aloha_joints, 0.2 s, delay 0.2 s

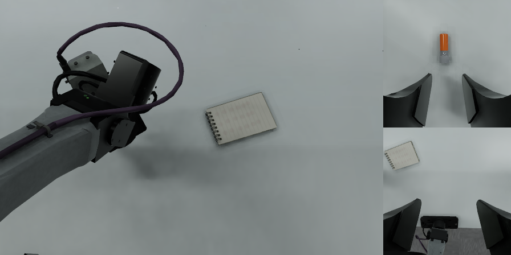R joints -11 87 111 -86 -6 -10, 283 -273 310, 47 1 -88, 1 -100 0, 87. L joints -26 84 45 -30 -32 -53, 285 164 54, 50 34 -80, 55 -84 -1, 47. Camera 0 1 702, 41 2 -91, 1 -100 -2
[-0.454, 1.469, 0.789, -0.523, -0.554, -0.923, 0.54, -0.194, 1.511, 1.930, -1.507, -0.100, -0.174, 1.00]

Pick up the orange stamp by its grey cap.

[-0.414, 1.534, 0.748, -0.407, -0.560, -0.911, 0.53, -0.194, 1.511, 1.930, -1.507, -0.100, -0.174, 1.00]
